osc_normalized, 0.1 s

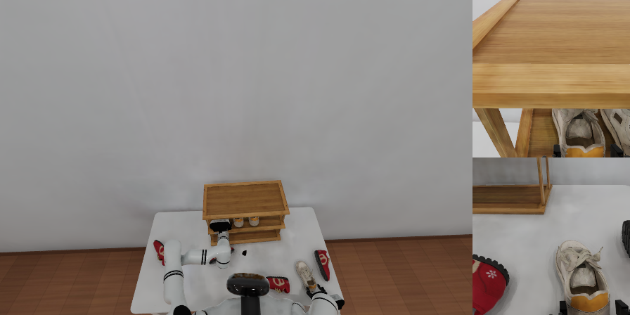R 163 -390 48, 78 13 -62, 16 -99 -1, 61. L 483 90 244, 79 1 -61, 2 -100 0, 61. Camera -85 46 1366, 70 -4 -72, -6 -100 -1

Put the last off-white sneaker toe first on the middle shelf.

[0.027, 0.004, -0.008, 0.000, 0.000, 0.000, -1.00, -0.085, 0.009, -0.007, 0.015, 0.016, -0.025, -1.00]
